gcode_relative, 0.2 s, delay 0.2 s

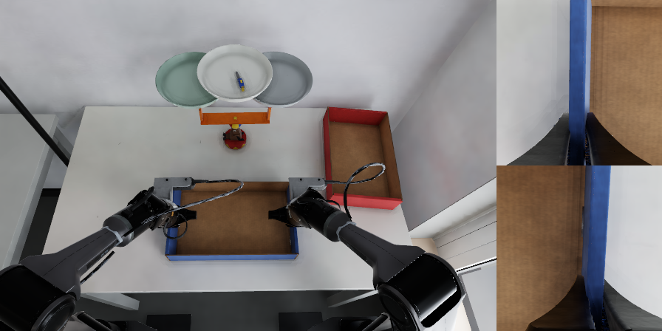R 283 -145 36, 19 1 -98, 2 -100 -1, 9. L 276 176 45, 25 0 -97, 4 -100 1, 12. Camera -3 1 850, 48 -3 -87, 1 -100 3

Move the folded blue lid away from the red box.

T1 G91 G1 X0.1 Y-0.3 Z0.5 A0.0 B0.0 C0.0 S0.0
T2 G91 G1 X0.0 Y-0.4 Z0.3 A0.1 B-0.2 C-0.1 S0.0
